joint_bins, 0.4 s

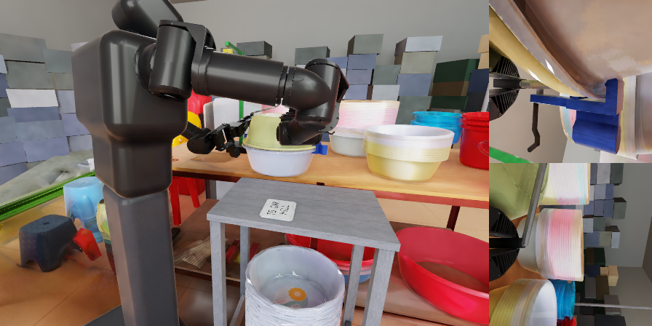R joints -79 -52 102 -101 -74 -21 -47, 659 -192 244, 100 9 0, 9 -100 1, 12. L joints -70 39 -105 -89 -135 37 -75, 625 152 235, 93 7 35, -7 100 0, 12. Camera -275 -706 360, 68 68 -28, 71 -71 0

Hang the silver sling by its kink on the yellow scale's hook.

124 130 126 131 123 132 131 0 124 128 129 128 133 126 132 0
